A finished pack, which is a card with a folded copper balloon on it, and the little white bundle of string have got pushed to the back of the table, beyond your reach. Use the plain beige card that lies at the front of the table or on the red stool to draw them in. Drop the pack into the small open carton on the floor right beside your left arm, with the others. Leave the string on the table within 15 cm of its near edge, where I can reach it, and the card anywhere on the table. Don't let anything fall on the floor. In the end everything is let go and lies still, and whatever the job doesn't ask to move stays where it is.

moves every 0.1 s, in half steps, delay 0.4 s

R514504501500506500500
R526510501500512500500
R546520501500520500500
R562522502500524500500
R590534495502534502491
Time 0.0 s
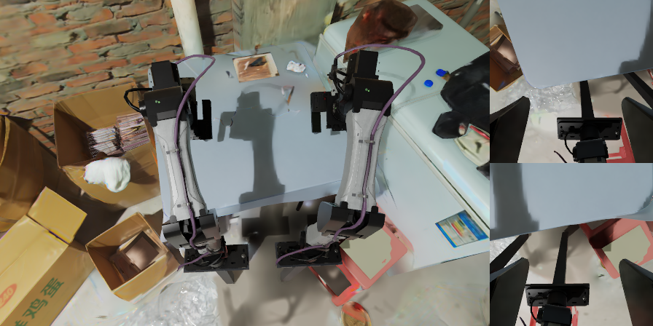C561 R558663362498587549600500504087 L458665357496589546600504502087

R614542490506540501491
R630560475506540503489
R633564466510534503494
R626568455516524502490
R618574452520516502493
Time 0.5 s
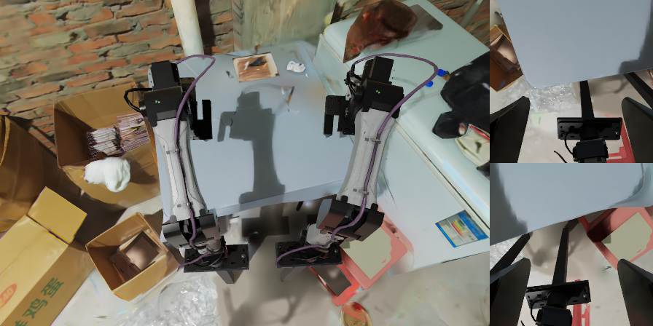C561 R570670360505590544599501487081 L458665357496589546600504502087

R605582449524504502490
R599586450526498499494
R589596449532488495490
R583602449533484493493
R574616452539478490489
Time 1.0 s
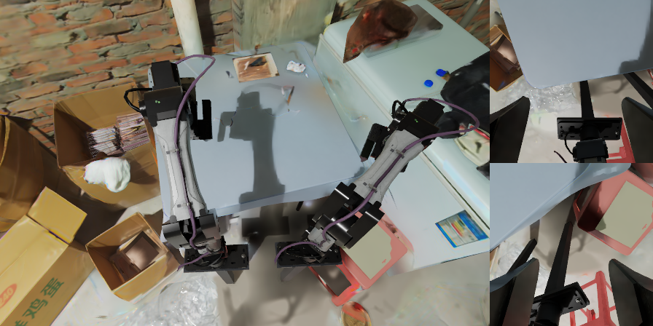C561 R597690346511592538590507457066 L458665357496589546600504502087

R568624457543474486493
R555632466546470479488
R548630473549466473492
R539622488551466467489
R534614499550468461493
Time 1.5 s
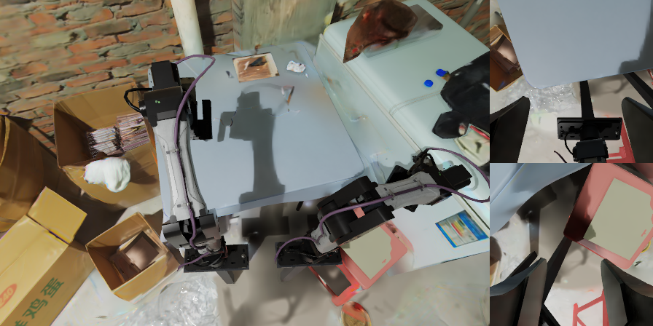C561 R613715329509587549587517454050 L458665357496589546600504502087

R523602512548470459489
R518594518546474457493
R511586527542476458490
R505584532538480460494
R498578536535482464491
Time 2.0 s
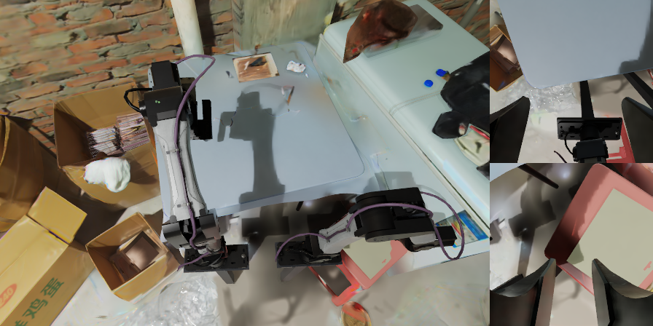C561 R616746319506572569592523468033 L458665357496589546600504502087

R494576539533484467494
R488570539529488471492
R484566542527488473495
R484554542524490477494
R484544544522490480500
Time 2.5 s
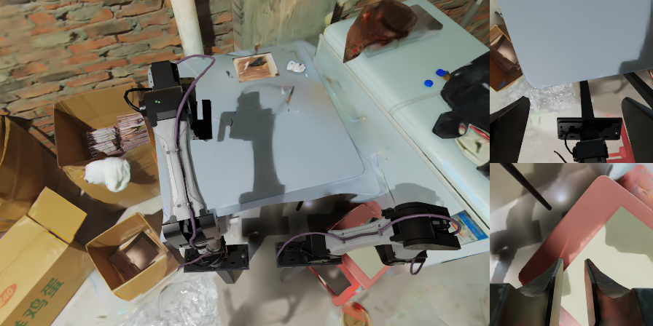C561 R613769322507557582597514482019 L458665357496589546600504502087

R488530541518492484500
R490520537517494490500
R495508529515496492500
R496502524514498497500
R494498521514498499500
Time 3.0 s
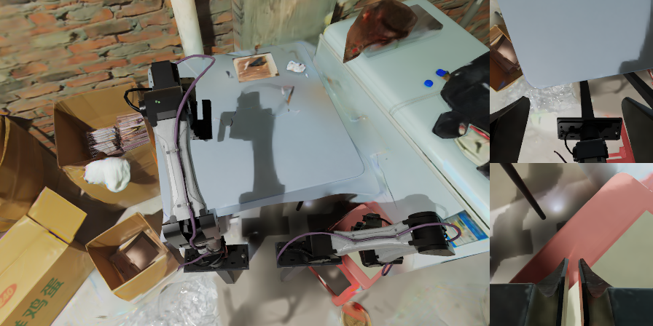C561 R608786327509550586599505487009 L458665357496589546600504502087

R490500521514498503500
R486502520513496505500
R484502520513496505500
R486498520513496505500
R486494518513496505500
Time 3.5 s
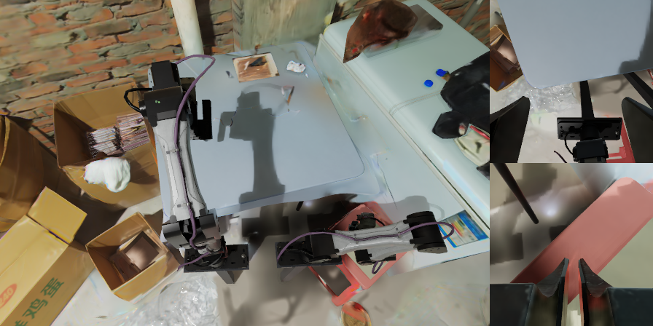C561 R608790330511547587599499487009 L458665357496589546600504502087

R489492515511496505500
R489492515511496505500
R489494515511496505500
R489494515511494505500
R489494511509496505500
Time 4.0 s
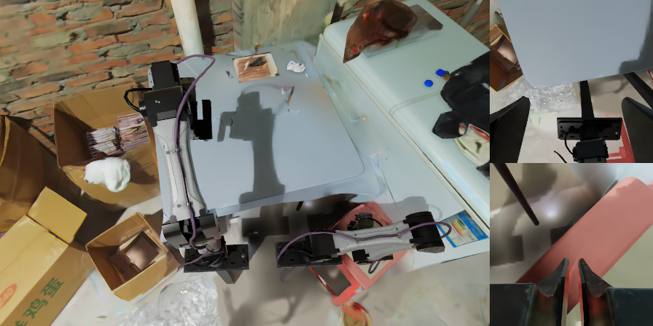C561 R607791330512546588599499487009 L458665357496589546600504502087

R491496507507496505500
R490500503505498506500
R492502501
R492502499
R494502499
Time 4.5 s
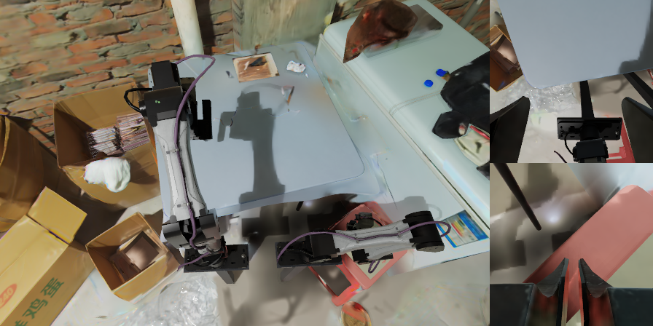C561 R606790332510543590599500489009 L458665357496589546600504502087

R496502498
hold
hold
hold
hold
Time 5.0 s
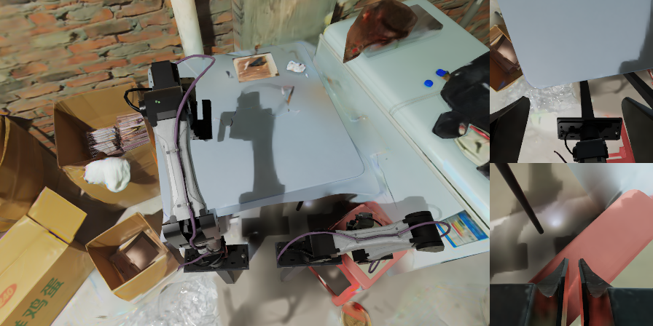C561 R606790333509542590599501489009 L458665357496589546600504502087

hold
R506506495498502498500
R507512493
R507522491496504498500
R505532491496504500500
R503534492496506500500
R507532493496506496500
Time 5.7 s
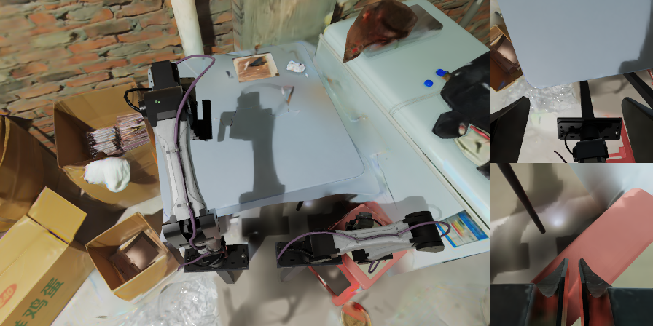C561 R605790333509542590599502489009 L458665357496589546600504502087

R511524493496506496500
R517518492495506492500
R521514492495506492500
R519514492493506493500
R515516492493506495500
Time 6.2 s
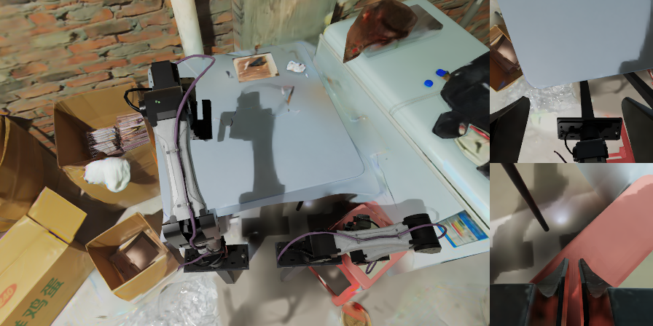C561 R604796332508542590599505489009 L458665357496589546600504502087

R515516490491506495500
R515516490491506495500
R515516488492506497500
R515516488492506497500
R513516489490506497500
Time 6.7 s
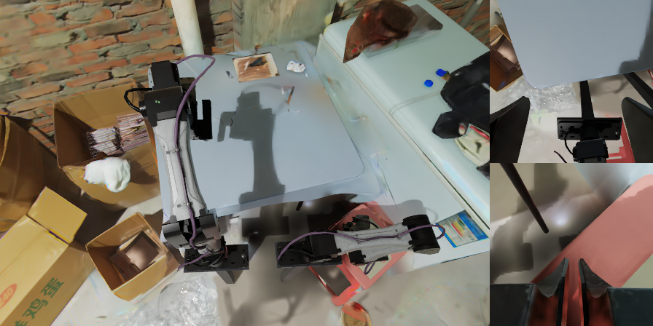C561 R604796333508541591599505489009 L458665357496589546600504502087

R513516489490506497500
R511516489490506497500
R511514489490506497500
R511514489490506497500
R509514489490506497500
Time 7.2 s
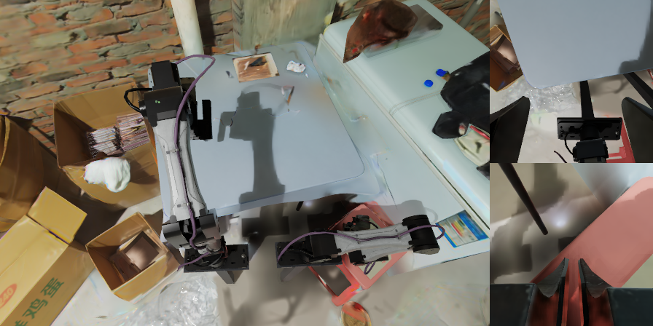C561 R604796333508540591599504489009 L458665357496589546600504502087

R509514489490504497500
R507514489490504499500
R505514489490504499500
R507514489490504499500
R507514489490504499500
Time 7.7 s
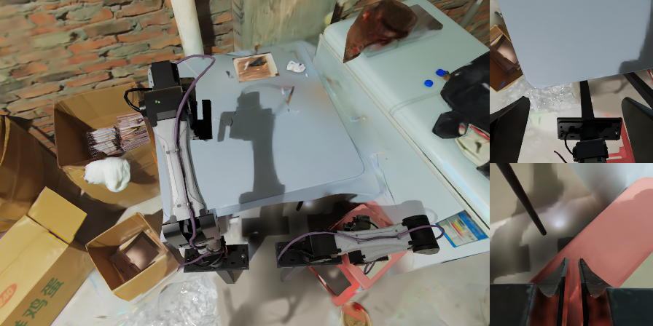C561 R605796333509540591599504489009 L458665357496589546600504502087

R505514489492504499500
R505514489492504499500
R505514489492504499500
R505514489492504499500
R505514489492504499500
R505514489492504499500
R507510485492504501500
R506508481492504501500
R511506469492504499500
R514506456492504499500
R515506448490502503500
R512506444490500503500
R508506445490500505500
R503504447490498505500
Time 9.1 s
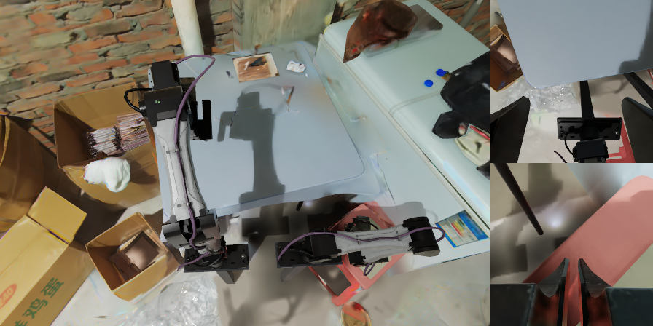C561 R606796331511539591599502488008 L458665357496589546600504502087

R499506448490496505500
R498506446488496505500
R500506444488496505500
R502504443486496503500
R503504449484496504500
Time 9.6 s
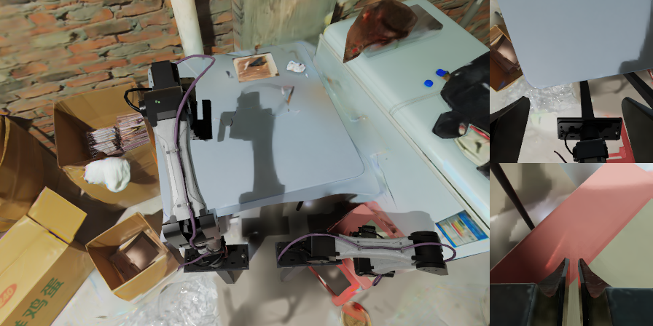C561 R610796323513538592599501485008 L458665357496589546600504502087

R503506453484496502500
R504506461484496500500
R505506465484496500500
R505506467486496497500
R507506467486496497500
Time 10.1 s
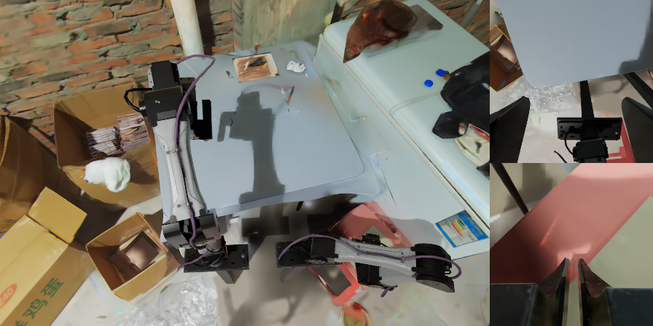C561 R611796317513536592599503485008 L458665357496589546600504502087

R507506471486496497500
R508506475486496497500
R508506477486496497500
R508506477486496497500
R508506477486496497500
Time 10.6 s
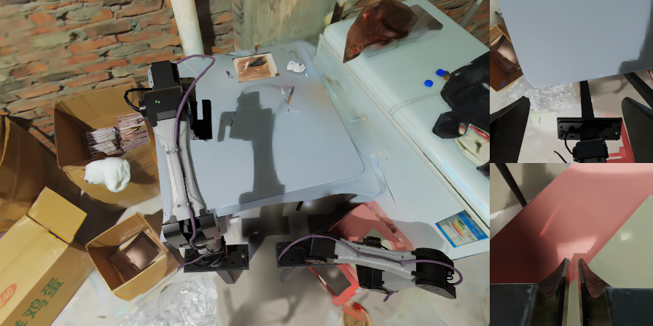C561 R611796314513537592599504485008 L458665357496589546600504502087

R508506479486496497500
R508506479486498499500
R508506479486498499500
R508506479486498499500
R508506479486498497500
